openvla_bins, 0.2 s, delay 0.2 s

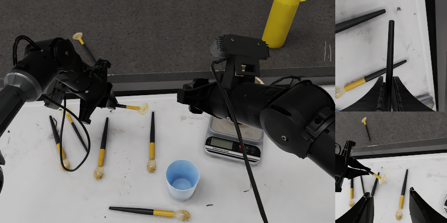R 54 -35 547, -42 -20 88, 90 3 44, 38. L -135 -20 743, 32 35 88, 27 -93 27, 6. Camera 717, 0 -59 -81

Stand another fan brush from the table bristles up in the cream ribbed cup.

118 127 123 125 123 152 97 138 124 113 122 133 106 0
